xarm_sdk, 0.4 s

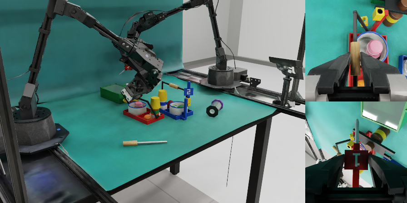R 180 -34 165, -41 55 -73, 4 -79 -61, 35. L -29 91 99, 73 -8 -68, 8 -98 20, 13. Camera -876 703 463, 72 -60 -35, -64 -77 0
right.set_servo_cartesian([180.3, -33.9, 165.5, -140.1, 17.5, 16.9])
right.set_gripper_position(454)
left.set_servo_cartesian([-29.3, 91.4, 99.3, 163.8, -44.6, 16.3])
left.set_gripper_position(169)

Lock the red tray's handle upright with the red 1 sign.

right.set_servo_cartesian([107.7, 35.4, 177.8, -159.4, 48.7, -6.9])
right.set_gripper_position(322)
left.set_servo_cartesian([-28.6, 57.8, 114.8, 158.0, -43.5, 19.9])
left.set_gripper_position(0)
